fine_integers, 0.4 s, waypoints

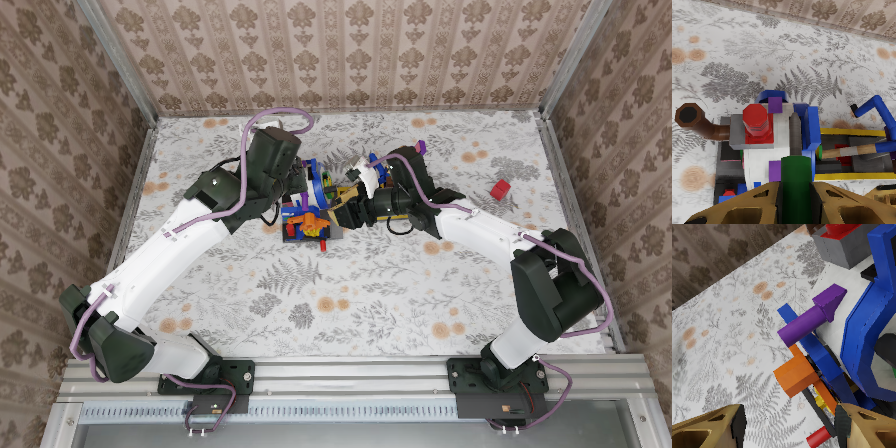R 311 20 185, 18 89 -43, 85 -36 -39, 41. L 334 112 290, 75 -15 -65, 4 -96 26, 13. Camera -158 1 948, 49 3 -87, 0 -100 -3
31064,1954,18461,-18950,-9407,-8251,4114,33435,11179,28980,26543,2065,11910,1329

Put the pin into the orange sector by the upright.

31078,1961,18506,-18958,-9408,-8238,4188,25395,12182,15001,25524,3332,12182,0
